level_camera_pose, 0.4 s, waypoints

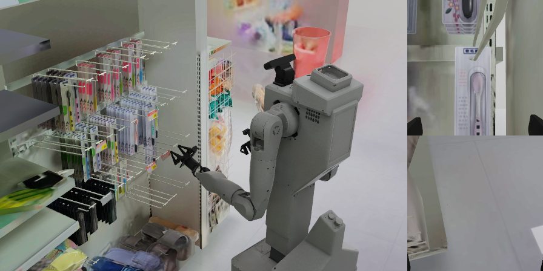R 269 1529 2784, -45 62 65, 74 -15 66, 89. L -154 1355 2441, -74 -47 48, 54 1 84, 73. Base. Camera 1953, 0 46 89, 100 0 0
R567882946455562565574485566089 L461839860426453548554501584073 B500500500

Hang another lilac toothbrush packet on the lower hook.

L476842854426455549555501584074
